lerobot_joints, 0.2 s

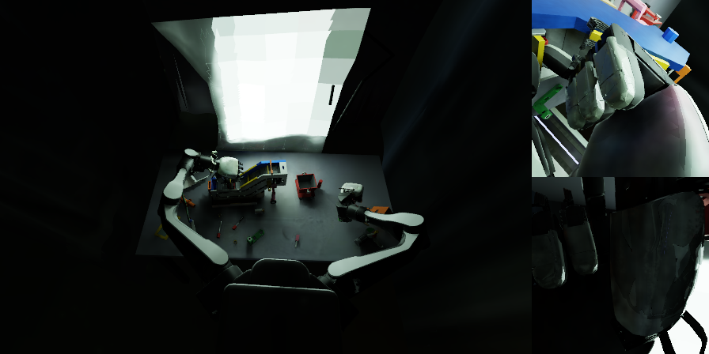R joints -38 -53 54 100 57 -138, 431 -309 57, 11 14 -98, -86 51 -2, 26, tips 30 97 73, 32 45 78, 27 73 8, 43 70 -3, 56 69 -17. L joints 31 -70 115 89 -80 3, 468 242 100, -30 -12 -95, 22 -97 6, 3, tips 28 -83 76, 28 -53 77, 22 -72 16, 38 -71 6, 54 -70 -5. Camera -198 31 1221, 54 4 -84, 9 -100 2
{"right_j1.pos": -38.1, "right_j2.pos": -52.7, "right_j3.pos": 53.6, "right_j4.pos": 99.7, "right_j5.pos": 57.0, "right_j6.pos": -137.9, "right_grip.pos": 27, "right_thumb_x.pos": 29.9, "right_thumb_y.pos": 97.2, "right_thumb_z.pos": 73.5, "right_index_x.pos": 32.4, "right_index_y.pos": 45.3, "right_index_z.pos": 77.6, "right_middle_x.pos": 26.7, "right_middle_y.pos": 73.3, "right_middle_z.pos": 8.0, "right_ring_x.pos": 42.9, "right_ring_y.pos": 70.4, "right_ring_z.pos": -3.3, "right_little_x.pos": 56.1, "right_little_y.pos": 69.2, "right_little_z.pos": -17.3, "left_j1.pos": 31.2, "left_j2.pos": -69.8, "left_j3.pos": 114.5, "left_j4.pos": 88.8, "left_j5.pos": -80.5, "left_j6.pos": 2.7, "left_grip.pos": 3, "left_thumb_x.pos": 28.0, "left_thumb_y.pos": -83.5, "left_thumb_z.pos": 75.5, "left_index_x.pos": 28.2, "left_index_y.pos": -52.7, "left_index_z.pos": 77.2, "left_middle_x.pos": 21.6, "left_middle_y.pos": -72.1, "left_middle_z.pos": 16.5, "left_ring_x.pos": 37.5, "left_ring_y.pos": -71.4, "left_ring_z.pos": 6.0, "left_little_x.pos": 54.3, "left_little_y.pos": -69.7, "left_little_z.pos": -5.3}

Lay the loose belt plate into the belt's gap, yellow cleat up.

{"right_j1.pos": -38.1, "right_j2.pos": -52.7, "right_j3.pos": 53.6, "right_j4.pos": 99.7, "right_j5.pos": 57.0, "right_j6.pos": -137.9, "right_grip.pos": 33, "right_thumb_x.pos": 30.0, "right_thumb_y.pos": 96.6, "right_thumb_z.pos": 73.4, "right_index_x.pos": 32.4, "right_index_y.pos": 46.0, "right_index_z.pos": 77.4, "right_middle_x.pos": 26.7, "right_middle_y.pos": 73.3, "right_middle_z.pos": 8.0, "right_ring_x.pos": 42.9, "right_ring_y.pos": 70.4, "right_ring_z.pos": -3.4, "right_little_x.pos": 56.1, "right_little_y.pos": 69.2, "right_little_z.pos": -17.3, "left_j1.pos": 32.4, "left_j2.pos": -70.6, "left_j3.pos": 115.3, "left_j4.pos": 87.5, "left_j5.pos": -80.8, "left_j6.pos": 3.4, "left_grip.pos": 0, "left_thumb_x.pos": 28.0, "left_thumb_y.pos": -83.7, "left_thumb_z.pos": 75.6, "left_index_x.pos": 28.2, "left_index_y.pos": -52.6, "left_index_z.pos": 77.2, "left_middle_x.pos": 21.6, "left_middle_y.pos": -72.1, "left_middle_z.pos": 16.4, "left_ring_x.pos": 37.5, "left_ring_y.pos": -71.4, "left_ring_z.pos": 6.0, "left_little_x.pos": 54.3, "left_little_y.pos": -69.7, "left_little_z.pos": -5.3}
